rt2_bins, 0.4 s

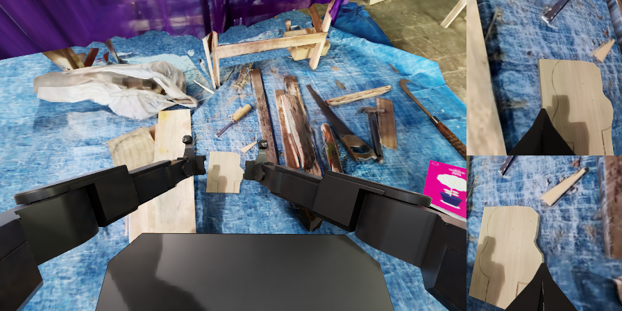R 570 -38 62, 53 30 -79, 7 -95 -31, 0. L 589 145 64, 55 -31 -77, -10 -94 31, 0. Base. Camera 217 23 769, 50 0 -87, 1 -100 0

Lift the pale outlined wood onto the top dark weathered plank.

0 128 129 112 127 129 126 255 128 127 112 128 129 130 255 128 128 128
